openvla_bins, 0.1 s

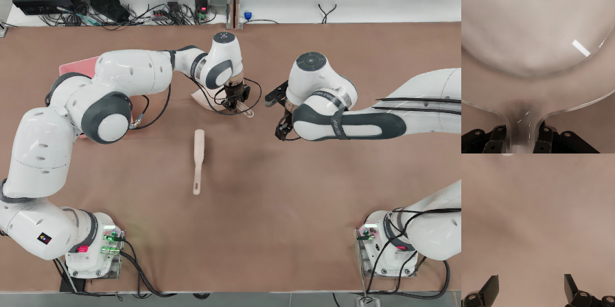R 215 -76 972, 6 42 91, 76 -61 23, 76. L 34 -190 1150, 15 49 86, 76 -62 22, 26. Camera 1044, -1 -36 -93

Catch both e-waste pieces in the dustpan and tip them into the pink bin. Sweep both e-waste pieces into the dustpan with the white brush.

128 128 128 128 128 128 188 128 128 128 127 128 128 169
